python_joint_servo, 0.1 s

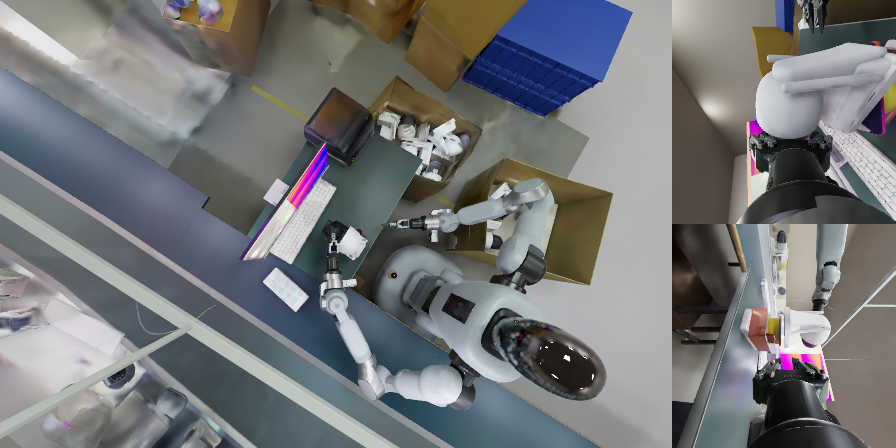R joints -72 29 -27 100 -48 -11 43, 393 -159 141, 83 56 0, 0 0 100, 23. L joints 48 -56 0 -97 58 -27 19, 582 -10 266, 55 -80 -24, 1 29 -96, 90. Camera 526 38 1528, 4 -6 -100, -85 -52 0
right.servo_j([-1.253, 0.514, -0.472, 1.746, -0.843, -0.191, 0.756])
right.gripper.move(0.023)
left.servo_j([0.835, -0.977, -0.006, -1.695, 1.013, -0.467, 0.324])
left.gripper.move(0.090)

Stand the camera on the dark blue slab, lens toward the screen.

right.gripper.move(0.024)
left.servo_j([0.847, -0.978, 0.002, -1.673, 1.035, -0.471, 0.297])
left.gripper.move(0.055)
